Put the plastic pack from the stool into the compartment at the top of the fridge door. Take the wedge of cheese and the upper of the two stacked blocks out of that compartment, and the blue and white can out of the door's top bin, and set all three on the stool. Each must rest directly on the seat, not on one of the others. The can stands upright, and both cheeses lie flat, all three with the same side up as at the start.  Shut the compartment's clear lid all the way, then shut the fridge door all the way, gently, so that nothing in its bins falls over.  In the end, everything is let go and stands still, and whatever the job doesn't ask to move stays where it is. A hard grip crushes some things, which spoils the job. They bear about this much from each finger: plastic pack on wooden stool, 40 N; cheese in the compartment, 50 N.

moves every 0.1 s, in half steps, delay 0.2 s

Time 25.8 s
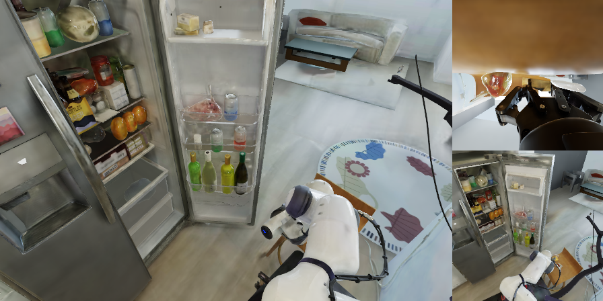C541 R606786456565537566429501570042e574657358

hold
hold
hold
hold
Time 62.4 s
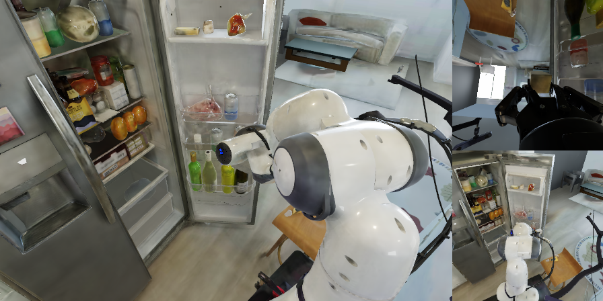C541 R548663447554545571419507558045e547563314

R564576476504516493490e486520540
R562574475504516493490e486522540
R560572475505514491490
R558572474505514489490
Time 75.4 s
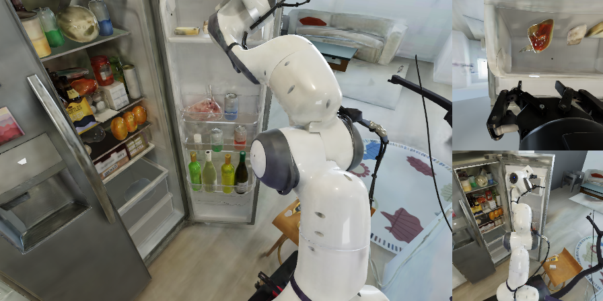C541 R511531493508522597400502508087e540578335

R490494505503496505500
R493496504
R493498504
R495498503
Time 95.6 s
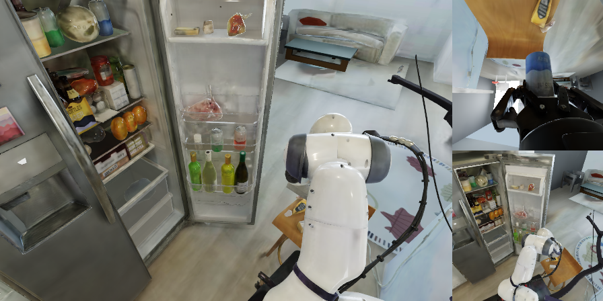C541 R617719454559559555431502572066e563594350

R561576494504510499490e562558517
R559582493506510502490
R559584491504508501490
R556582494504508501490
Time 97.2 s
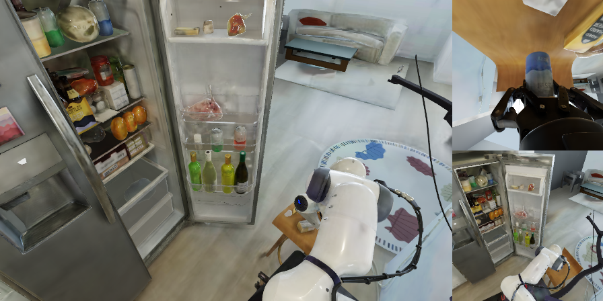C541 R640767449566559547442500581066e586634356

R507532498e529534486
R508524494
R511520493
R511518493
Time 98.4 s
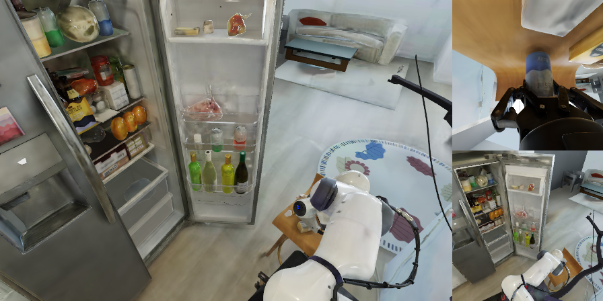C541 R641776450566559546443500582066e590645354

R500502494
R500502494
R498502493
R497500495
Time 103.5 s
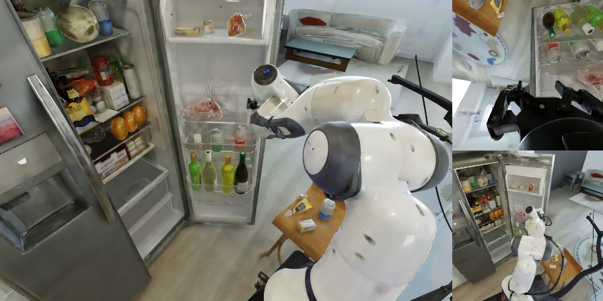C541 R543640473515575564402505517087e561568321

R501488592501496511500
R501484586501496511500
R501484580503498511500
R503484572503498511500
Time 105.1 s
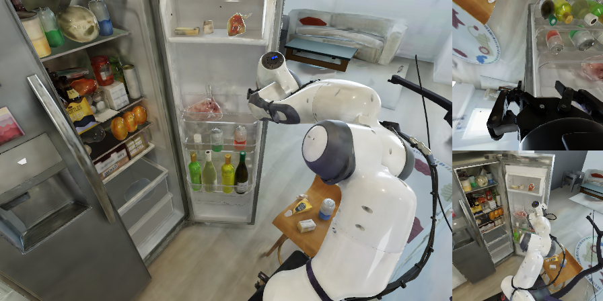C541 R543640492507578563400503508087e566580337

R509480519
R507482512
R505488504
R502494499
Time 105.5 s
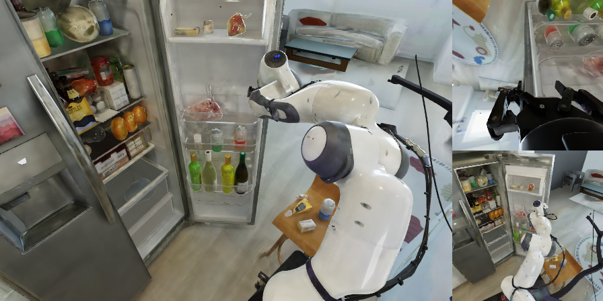C541 R543639495505577563400500508087e567583340

R501500496
R502502494
R504500495
R504500495
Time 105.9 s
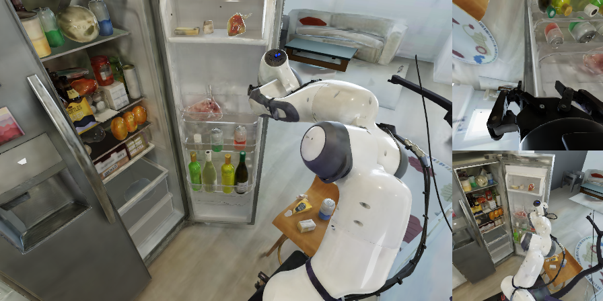C541 R543638496505577564400500508087e566583340

R502500494
R502500494
R502500494
R502500494
R502500494
R502500494500500500460
R502500494500500500460
R501500496500500500460
R501498496500500500460
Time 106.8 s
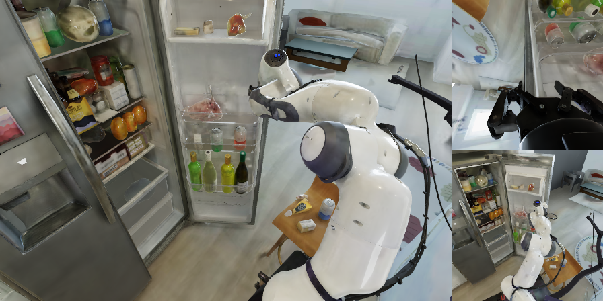C541 R543638496505577564400500509080e566583340

R501498498500500500460
R501500498500500500460
R500500500500500500460
R500500500500500500460
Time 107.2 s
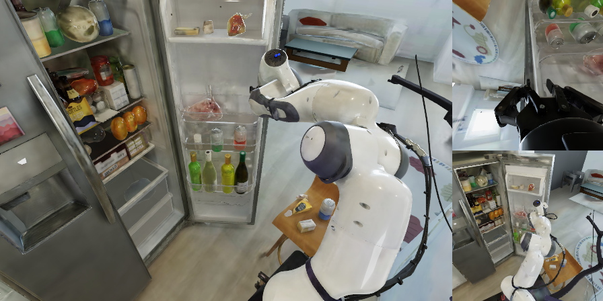C541 R544638496506577564400500509043e566582339

R500500500500500500470
R499500502500500500479
R504500501500502500484
R504500501500502500484
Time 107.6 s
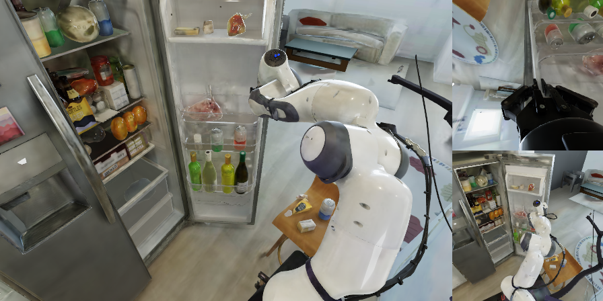C541 R543638495505577564400500508015e566582339

R504500501500502500484
R504500501
R504500501
R504500501
R504500501
R502500488500504500490
R499500477500508500490
R493500456500512500490
R487500440500516500490
R480500421500520500490
R476500407501524498490
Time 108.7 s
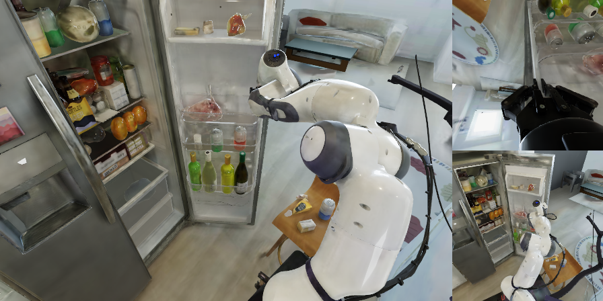C541 R543638494506577564401499511015e565581338

R469500396501526498490
R463498388501528498490
R459498387501528498490
R454498385501528498490
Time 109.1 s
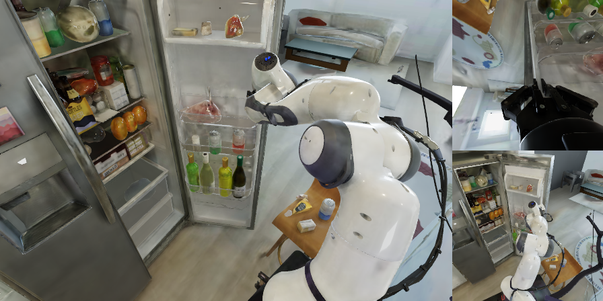C541 R540638484513577562402499521016e562574331

R449498386501528498490
R447496387501528498490
R442496390501528496490
R439496393501528496490
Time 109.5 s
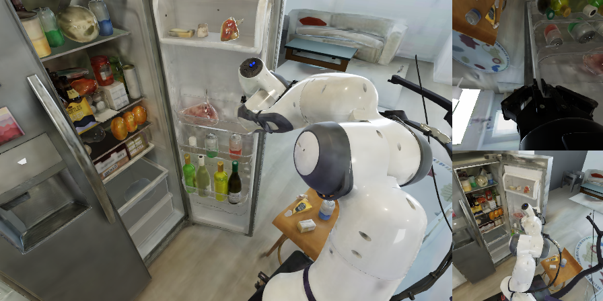C541 R535639471520577560406499533016e557567321

R438496397501528496490
R434494400501528496490
R432494402501528496490
R431494405501526496490
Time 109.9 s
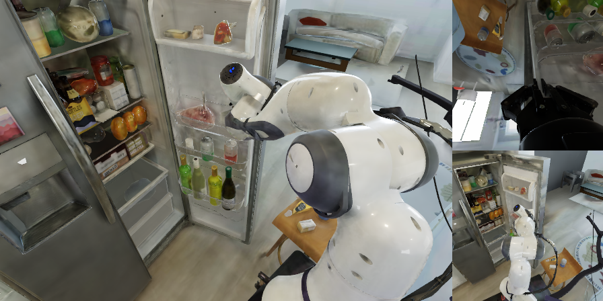C541 R527639458528578557411499546016e551563313

R426494408501526496490
R423494409501526496490
R422492413501526496490
R419492416501526496490
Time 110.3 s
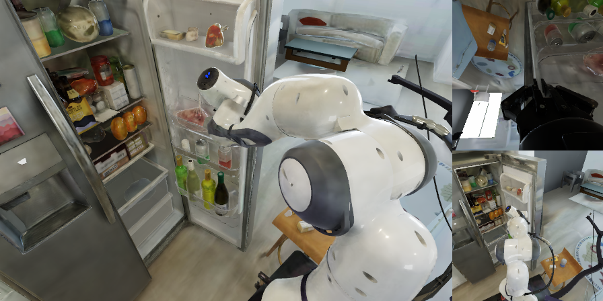C541 R518639446535577552418499557016e547561307

R418492420501526498490
R420492427501524498490
R436492443499520498490
R444490451499518498490
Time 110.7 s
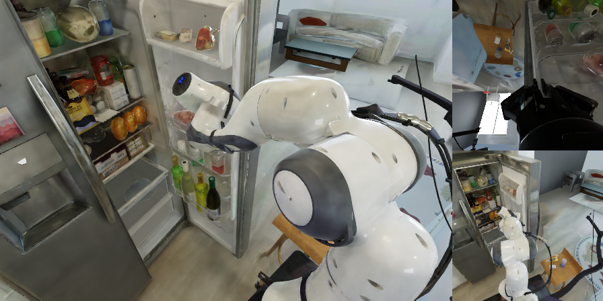C541 R508639435542577548425499567016e544561305

R454490461499514498490
R459490464497514497490
R462490467497512497490
R463490470497512497490
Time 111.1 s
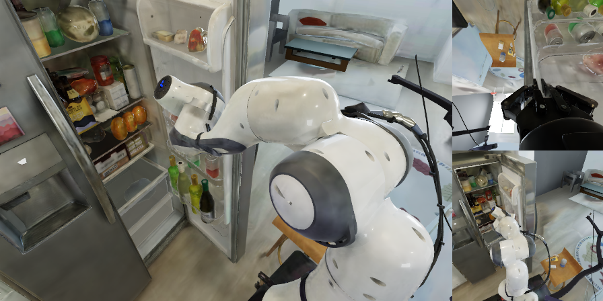C541 R501639429545577545431499572015e542561306

R470490474499508498490
R472490475499508498490e488504507
R472490475499508498490
R470490474499508498490
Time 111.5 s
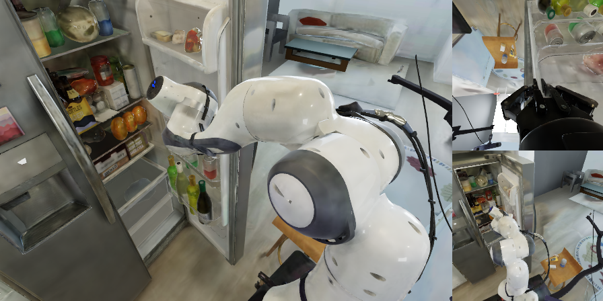C541 R498639427547577544433499574015e541561307

R467490471496510499490
R468490474496508499490
R474490475496508499490
R479490479496506499490
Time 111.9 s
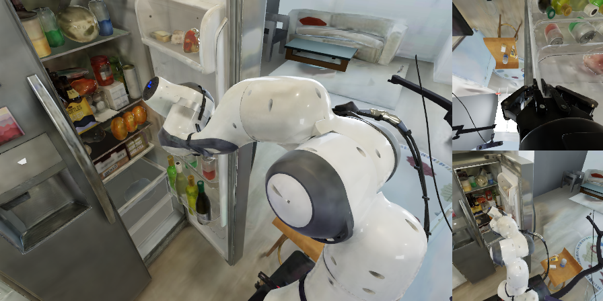C541 R496639426548576543435499576015e541562308

R483490482
R484490483
R484490483
R484490483
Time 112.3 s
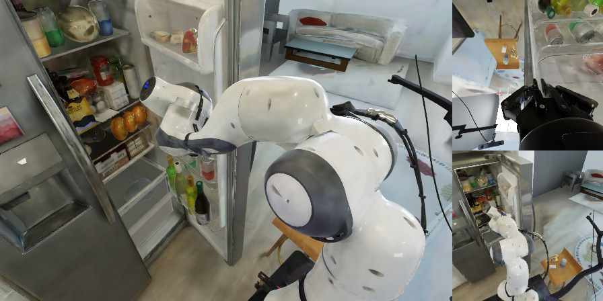C541 R495639425549576542435499576015e540562308

R484490483
R484490483
R484490483
R484490483
R484490483
R484490483
R484490483
R475490473495500503529
R468488463492494506529
R452486445486484510529
R438486437483472516521
R435488434482462517512
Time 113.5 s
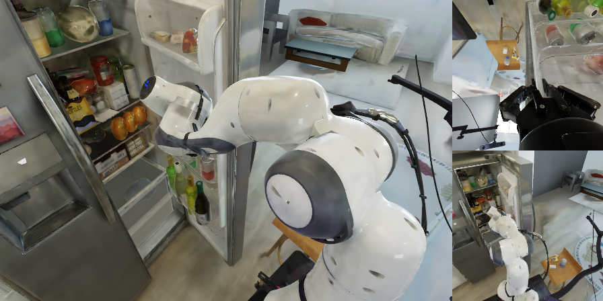C541 R495639423548578540436499577028e540562307

R440494436481456519500
R469502444484450518500
R496510453485444516500
R523516461488442513500
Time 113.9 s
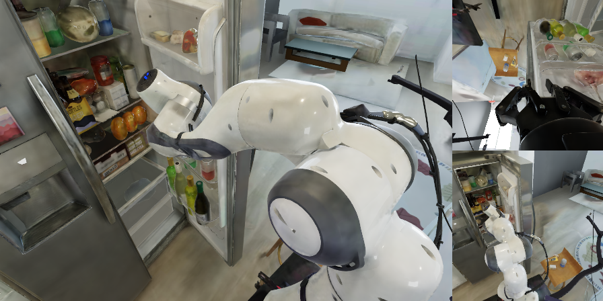C541 R488638413536586537427502568044e540559297

R535518463488440511500
R537518461491440510500
R533518460491440510500
R529518459489438509500
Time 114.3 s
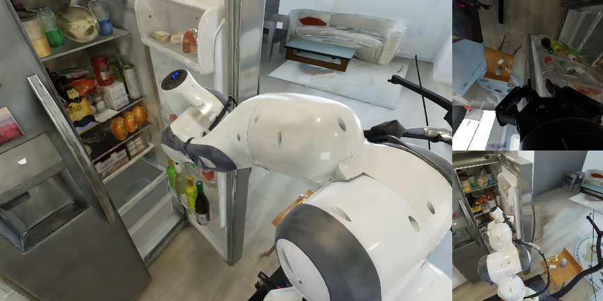C541 R494641407521591535412502548044e542557284

R528518458489438509500
R526518464489438507500
R526518468490438505500
R530518484493436504500
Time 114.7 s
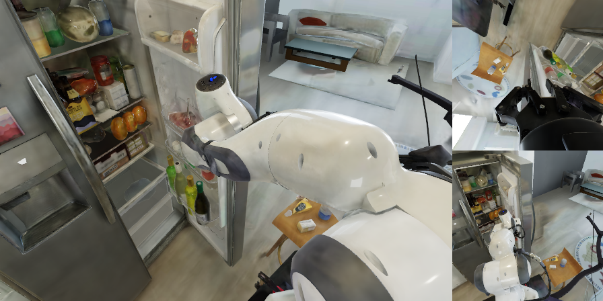C541 R503645401509595530403502524044e545557274

R535518500494436505500
R540516525499440504500
R541514544503442503500
R539512562507448504500
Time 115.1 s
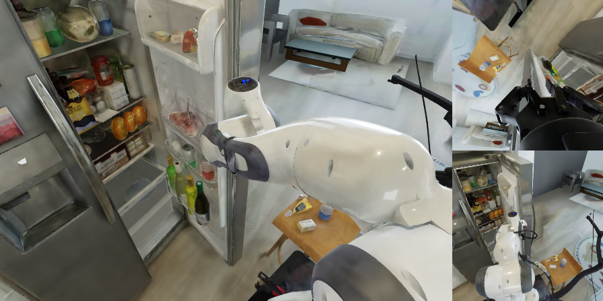C541 R513648397500597524400501498044e550558270

R535512578508452502500
R529514582508456502500
R526512592510458503500
R526510598510458503500
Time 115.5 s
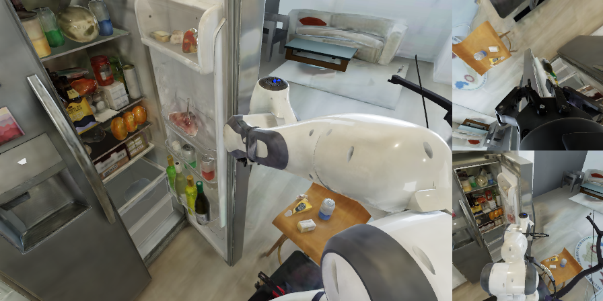C541 R525650402494597524403500476044e553557273

R528508601510458503500
R531508604510458503500
R532508606510460501500
R532508606510460501500
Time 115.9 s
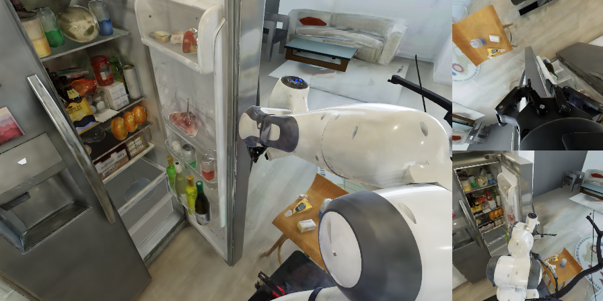C541 R534652411488596524408498460044e554557280

R534510609510460501500
R535512609510460501500
R536512607508460500500
R534512607508460500500
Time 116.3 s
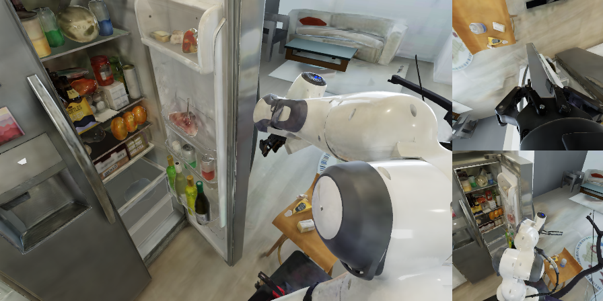C541 R542653421481595525416498446044e555557290

R532512606508458502500
R522512611511454505500
R515512615514450509500
R497512612517450514500
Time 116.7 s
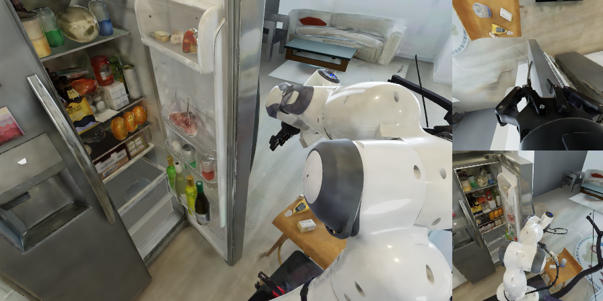C541 R550654431475593526425498433044e555559301

R481512609518452516500
R464512602517454518500
R452510596517456520500
R445510592516456522500
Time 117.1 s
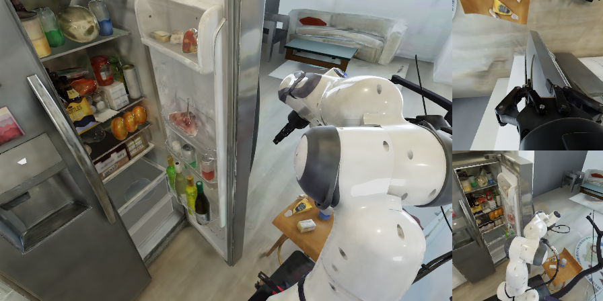C541 R553654443462589526440498420044e555563313

R443510589518456524500
R446510586516458524500
R452512581514462523500
R457512572511468518500
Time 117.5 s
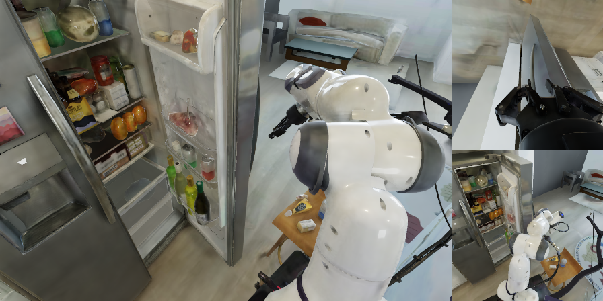C541 R547654451447582524456498410044e557568323

R461512565510472516500e509562580
R463512558509476513500
R465512552509478513500
R469514547507480511500
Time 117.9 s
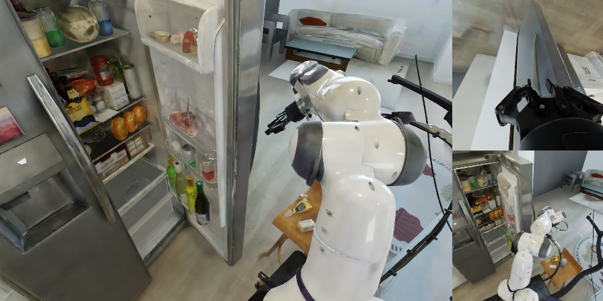C541 R544654458437575520467498405044e559574331

R475514540508484509500
R476514539506484508500
R474514538506484508500
R475514534506484508500
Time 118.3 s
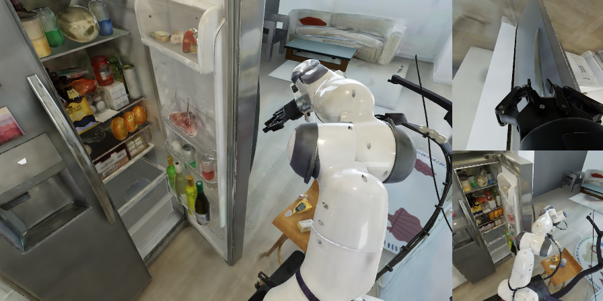C541 R542654461432572517473498404044e560578336

R476516530506488506500
R477516526505490504500
R478514523505492504500
R477512520505492504500
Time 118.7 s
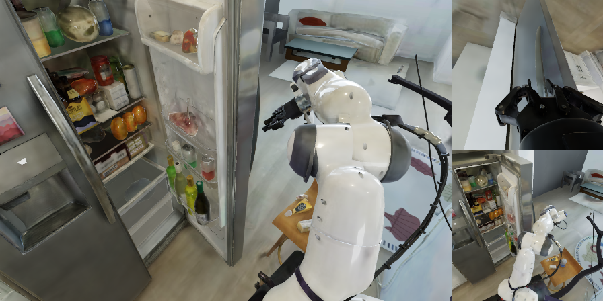C541 R541654463430570516476498403044e560580339

R478514518505492504500
R482514517503492503500
R490512514
R497506510
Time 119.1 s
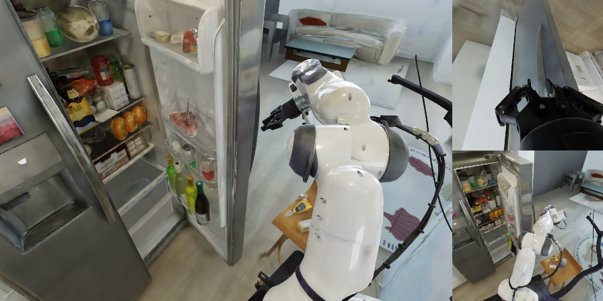C541 R539654464429569515478499402044e561582340

hold
R502496499
R501494496
R499496496
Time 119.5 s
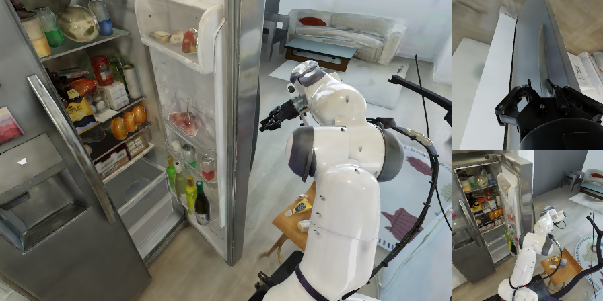C541 R539656466429569514480500402044e561584342

R497498495
R497500495
R497500495
R499500496
R499500496
R499500496
R483500488500498500460
R466498481500494500460
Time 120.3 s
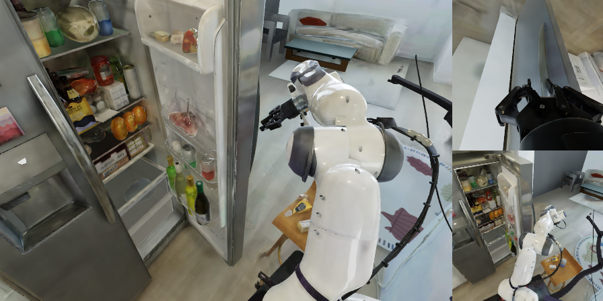C541 R539656466428568514481500402044e561584342

R460498473500496500460
R464498468501498498467
R469500463501502498476
R471502460501504498485
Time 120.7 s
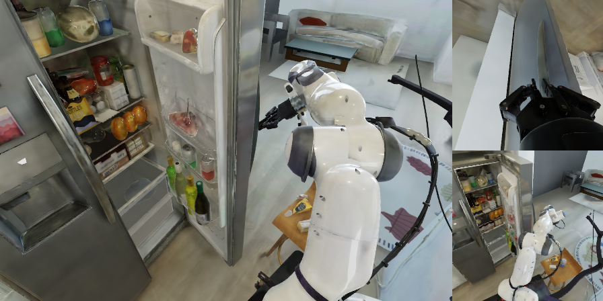C541 R535655465428568513482499402019e560583342

R465502456501506496494
R458502447
R449502434499504496500
R440502423
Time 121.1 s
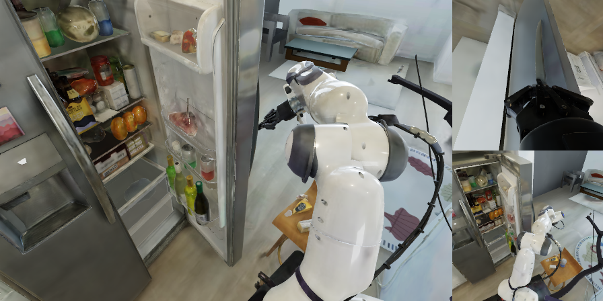C541 R534655462429569515480500402000e559580338

R432502416497502495500
R425502410497502495500
R419502408497502495500
R416502407498504493500
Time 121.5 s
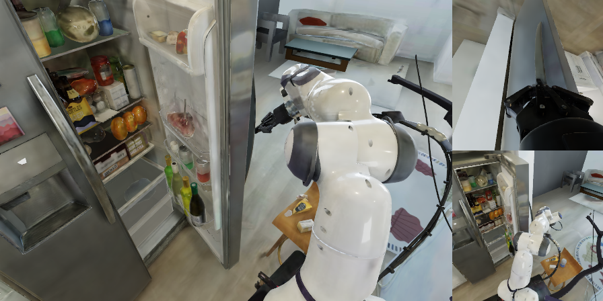C541 R530655455431570516477500403000e557574331

R413500408498504493500
R411500410496506493500
R408500411496506493500
R407500415496506493500
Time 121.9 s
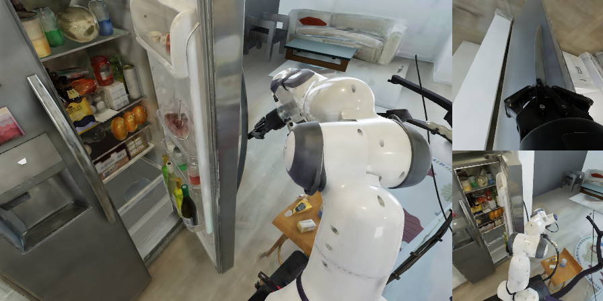C541 R522655445433572517476501403000e554567322

R408500417496506493500
R407500421496506493500
R408500426497508491500
R409498430497508491500
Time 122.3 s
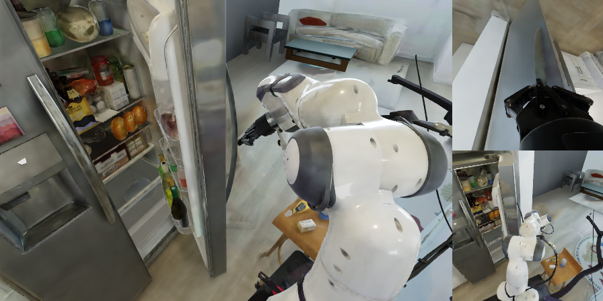C541 R511656435435574518474500403000e552563313

R408498432497508491500
R409498436497506491500
R408498440499506491500
R409498443499506491500
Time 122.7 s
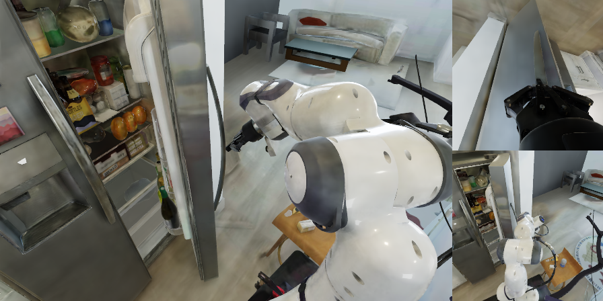C541 R500656426438576518471499404000e550560305

R408498446499508491500
R409498449499508491500
R408498453499508491500
R407498455499508491500
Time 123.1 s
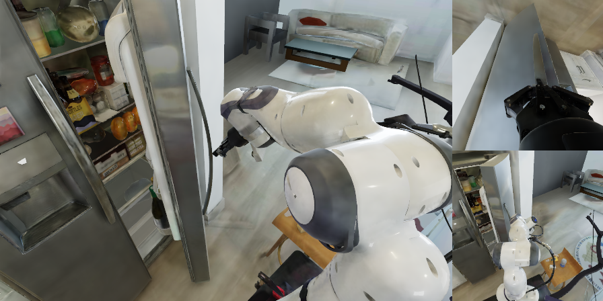C541 R489656419441578519468499405000e548559300

R406498459498508493500
R404498460498508493500
R403496462498508493500
R402496464500510494500
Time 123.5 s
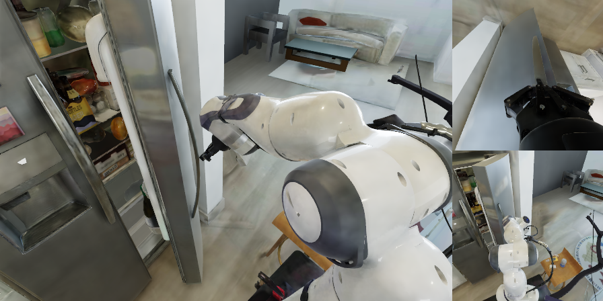C541 R477656413444580520465499406000e546558297

R399496467499510496500
R398496473499510496500
R394496478501510498500
R392498484501512498500
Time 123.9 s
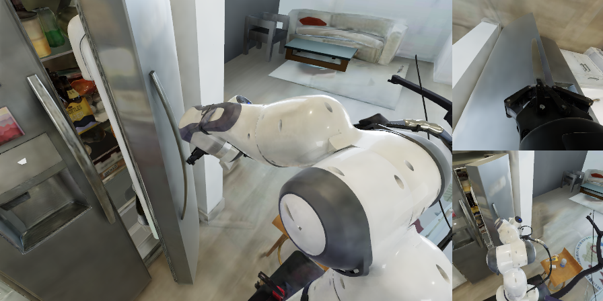C541 R465656408447582522461499408000e544558296

R388498489501512498500
R385496494500510500500
R380496501500510500500
R377494506499510502500
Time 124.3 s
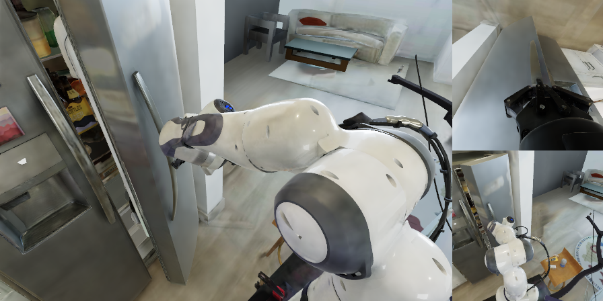C541 R454656404450583524457500410000e542559297

R372494509501510502500
R369494512501512502500
R368494516501512504500
R367494518501512504500
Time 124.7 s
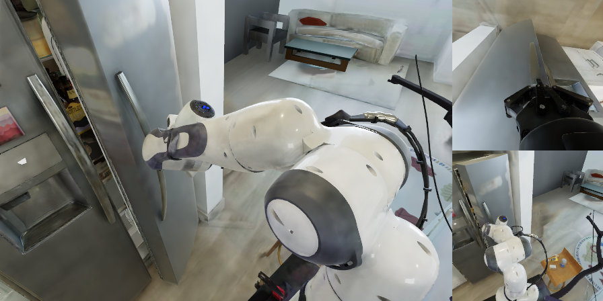C541 R443656402453585525453500412000e538560300

R366494521503510505500
R366494526503510505500
R367494530503510505500
R369494533503512505500
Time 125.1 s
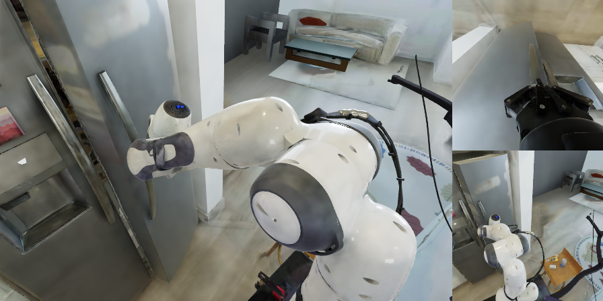C541 R429656402456586527449500414000e534562306

R394494532503508505500
R402494533501508504500
R415494532501508504500
R425494531501508502500
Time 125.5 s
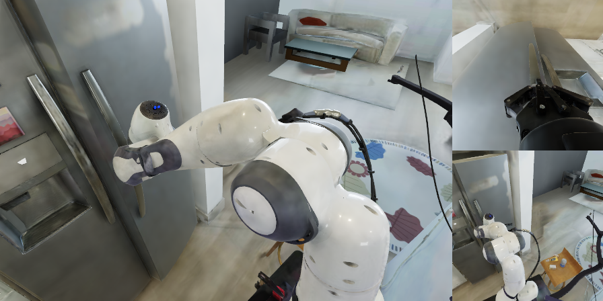C541 R417656403456585529445500416000e527566311

R432494531502506501500
R438494531502506501500
R443494530504506501500
R447494530504506501500
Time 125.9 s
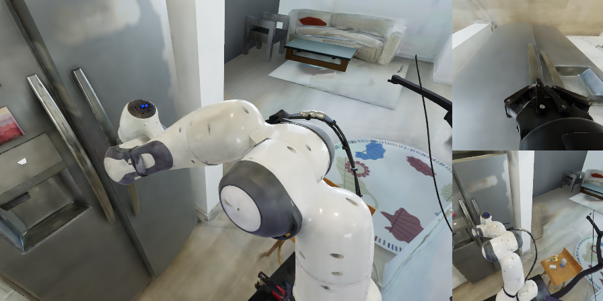C541 R410656404457586529443499418000e523569314

R454494528503504503500
R456494526503504503500
R456494526504504501500
R456494528504506501500
